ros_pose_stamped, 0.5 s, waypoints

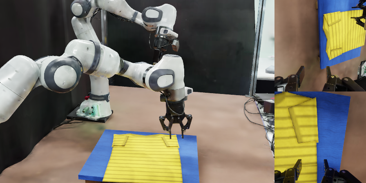R 540 32 176, 9 2 -100, 98 19 9, 47. L 378 348 382, -13 -47 -87, 5 -88 47, 46. Camera 668 -1144 765, -24 92 -31, 97 25 0
right_pose: {position: {x: 0.5405, y: 0.0319, z: 0.1758}, orientation: {x: 0.637, y: 0.770, z: 0.035, w: 0.029}}
right_gripper: {position: 0.0471}
left_pose: {position: {x: 0.3784, y: 0.3478, z: 0.3816}, orientation: {x: 0.968, y: 0.008, z: -0.068, w: 0.241}}
left_gripper: {position: 0.0465}

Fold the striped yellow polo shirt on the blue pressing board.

right_pose: {position: {x: 0.5477, y: 0.0324, z: 0.1143}, orientation: {x: 0.630, y: 0.775, z: 0.036, w: 0.028}}
right_gripper: {position: 0.0352}
left_pose: {position: {x: 0.3784, y: 0.3478, z: 0.3815}, orientation: {x: 0.968, y: 0.007, z: -0.069, w: 0.241}}
left_gripper: {position: 0.0469}
